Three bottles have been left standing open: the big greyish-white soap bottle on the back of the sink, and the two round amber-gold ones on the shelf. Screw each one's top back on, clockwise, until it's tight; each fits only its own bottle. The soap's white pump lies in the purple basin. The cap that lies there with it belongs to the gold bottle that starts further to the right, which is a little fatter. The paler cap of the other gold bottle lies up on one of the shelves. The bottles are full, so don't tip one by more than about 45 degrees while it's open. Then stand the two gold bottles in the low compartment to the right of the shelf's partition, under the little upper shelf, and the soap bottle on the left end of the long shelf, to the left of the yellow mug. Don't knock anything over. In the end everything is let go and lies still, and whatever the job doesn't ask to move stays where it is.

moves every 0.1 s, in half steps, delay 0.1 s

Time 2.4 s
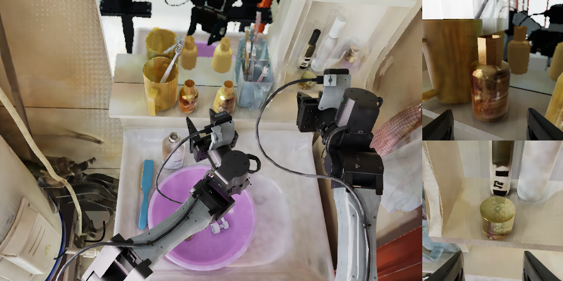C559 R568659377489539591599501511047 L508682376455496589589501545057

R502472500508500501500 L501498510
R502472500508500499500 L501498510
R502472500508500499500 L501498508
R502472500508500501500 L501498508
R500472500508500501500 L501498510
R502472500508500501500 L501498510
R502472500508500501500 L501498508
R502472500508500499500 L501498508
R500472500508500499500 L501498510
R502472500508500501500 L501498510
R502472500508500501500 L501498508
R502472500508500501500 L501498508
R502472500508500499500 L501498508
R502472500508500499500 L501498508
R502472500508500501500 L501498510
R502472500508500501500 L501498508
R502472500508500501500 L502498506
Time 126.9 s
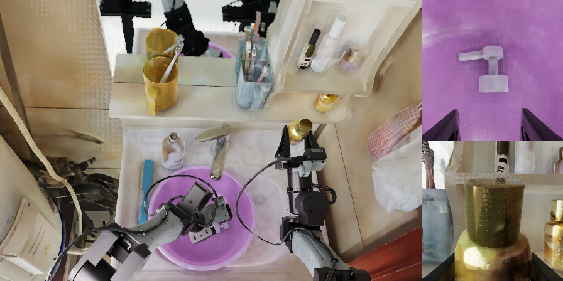C559 R567682370493460591600498506051 L522769336544588519537501407048

R514496501502508502490
R512496501502508502490
R512496501502508502490
R511494517502508500490 L510512503
R508492535500508500490 L518524505
R505492546500508500490 L526538508
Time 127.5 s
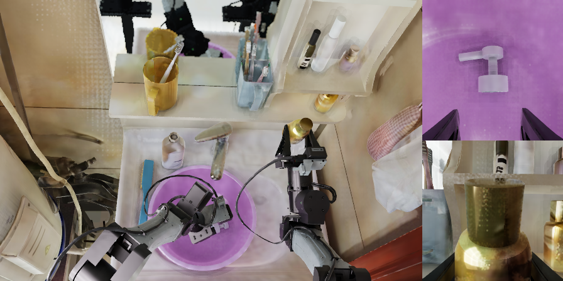C559 R567681372494459591600498506051 L523770336545588518536501407048

R503494548500508500490 L528544508
R503496546498508500490 L525544510
R503498546496508502490 L523540514
R501500536494508502490 L517532513
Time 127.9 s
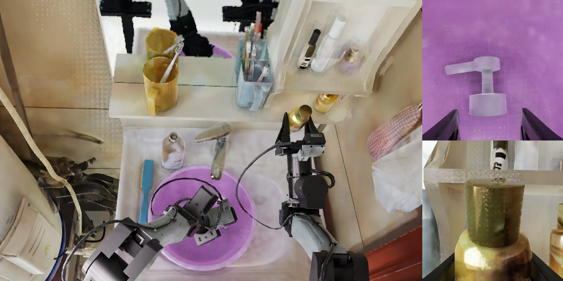C559 R567680379495460592600497505051 L527777336545588517535500406048

R500504530492508501490 L513526513
R498508526488506499490 L509518511
R498506526484506499490 L507512511
R498502528484504499490 L503508508
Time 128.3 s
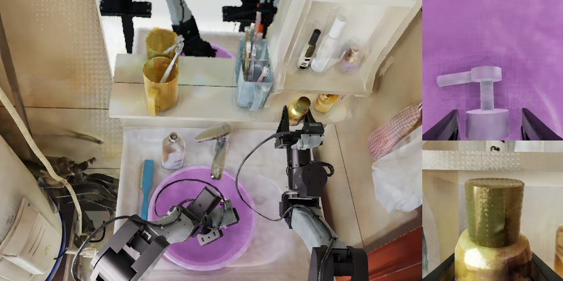C559 R568682385496467594600498504051 L529780337545588517536500407048

R496494528484504501490 L503506508
R496494528482504501490 L501506508
R496494530480504501490 L501506508
R496494526482504499490 L501506508
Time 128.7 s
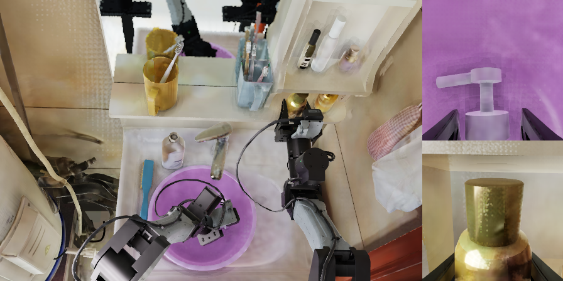C559 R568683390496479598600498504051 L529780337545588517536500407048

R496492524486504499490 L501506508
R497490518492504499490 L501506508
R497494516494504500490 L500506506
R497502516492504499490 L500504504
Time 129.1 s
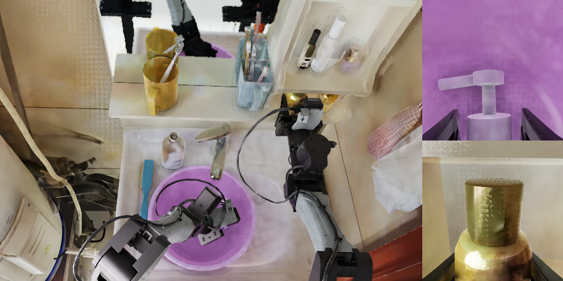C559 R568682394496489599600498504051 L529781338545588518536501407048

R497504512494504500490
R495506510
R495508510498504498490
R495508508
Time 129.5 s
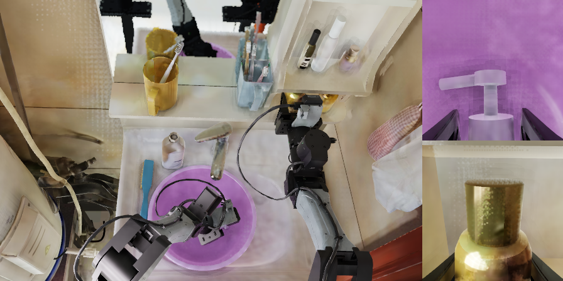C559 R568684396496492600600499504051 L529781338544588518537501407048

R495510508496504498490
R496510506
R496510506
R496510506
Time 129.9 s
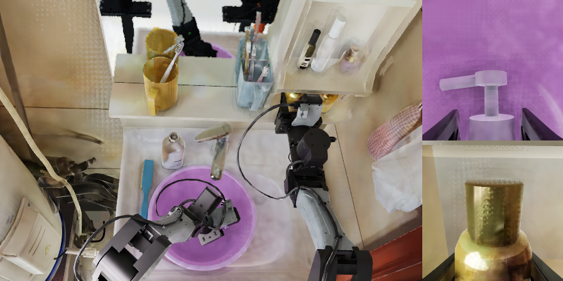C559 R568684396496492600600499504051 L529781338544588518537501407048

R496510506
R498510504
R498510504
R498510504
R498510504
R498510504
R498510504
R498510504
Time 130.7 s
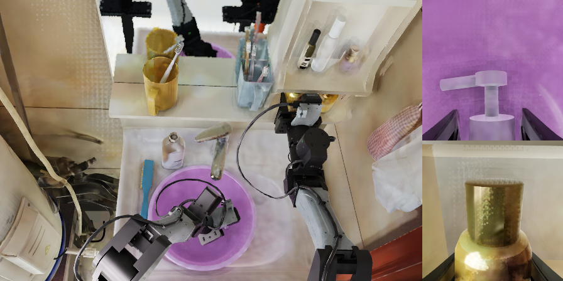C559 R568684396496492600600498504051 L529781338544588519537501407048

R498510502
R498510502
R498510502
R498510502
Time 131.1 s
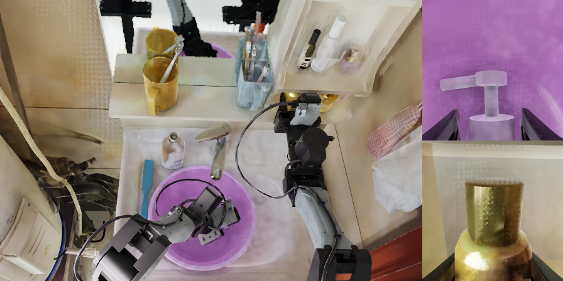C559 R567684396497492600600498503051 L529781338544588519537501407048

R498510502
R498510502
R498510502
R500510502
R500510500
R500508500
R500508500
R500508500
R500508500
R500508500
R500504500498500500514 L500500500500500500470
R500500500500500500511 L500500500500500500471
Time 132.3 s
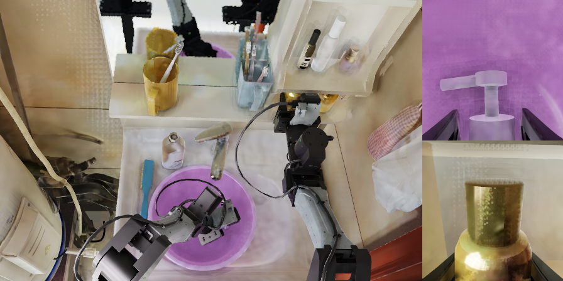C559 R567684397498492600600498502054 L529781338544588519537501407033

R500498500500500500507 L500500500500500500486
R500494500 L500500500500500500489
R502494500 L500500500500500500489
R500494500 L500500500500500500489
R502494478 L496478498
R501494458 L494456498
R503494424 L488424495
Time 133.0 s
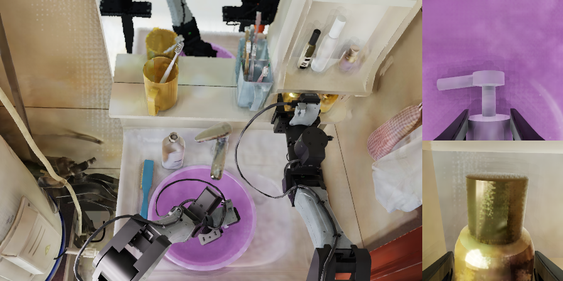C559 R567685396498493600600498502062 L529781338544588518537501407031

R503492396 L484392495
R502482380 L482354501509500493490
R501478376504498500500 L478334504511500491490
R486488381494486504500 L476336504519504485490
